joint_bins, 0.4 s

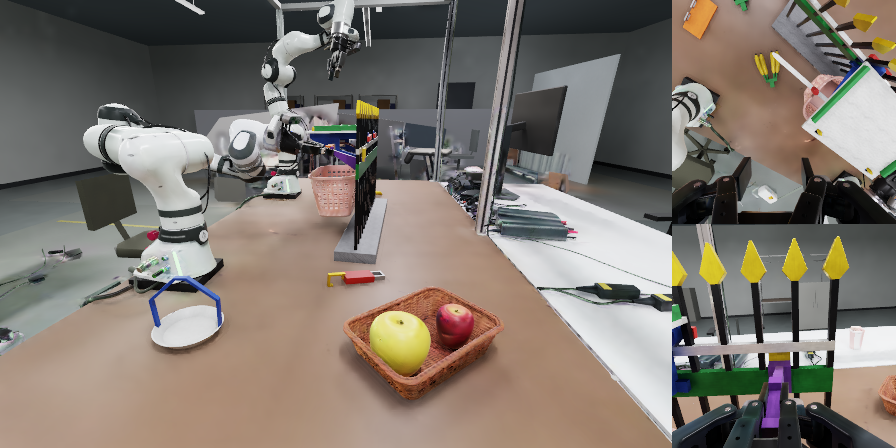R joints -15 -84 94 -165 48 173 45, 381 -239 348, 98 -6 -21, -7 -100 -1, 13. L joints -24 -21 -1 -88 -16 66 -67, 309 311 646, -15 -23 -96, 62 -78 9, 54. Camera 556 -1301 454, -14 94 -32, 99 14 0

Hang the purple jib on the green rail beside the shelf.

128 127 128 128 128 127 129 110 128 128 128 128 128 128 128 156
